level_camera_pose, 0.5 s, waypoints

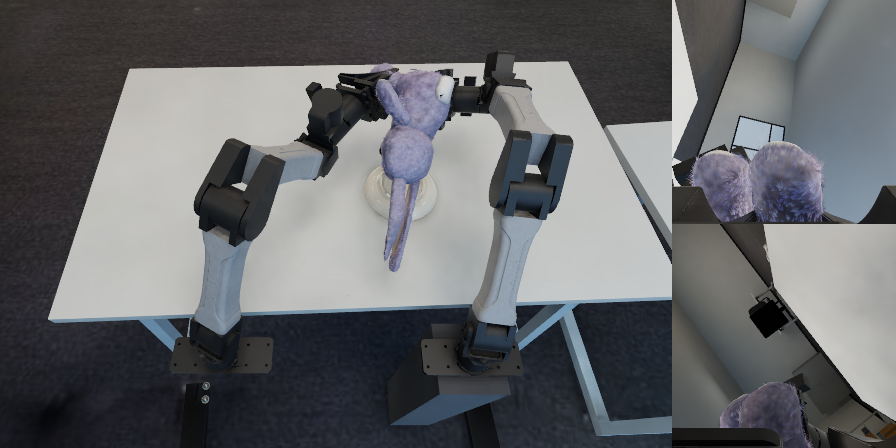R 175 626 691, -92 25 31, 1 80 -60, 74. L 133 571 682, 62 -13 77, -34 -94 11, 41. Camera 846, 1 86 51, 100 -1 0
R544656423408525531501580440074 L533643421562487577466406511041

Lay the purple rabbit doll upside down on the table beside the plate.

R543651422409524532502582443074 L533643421562486578466406510000
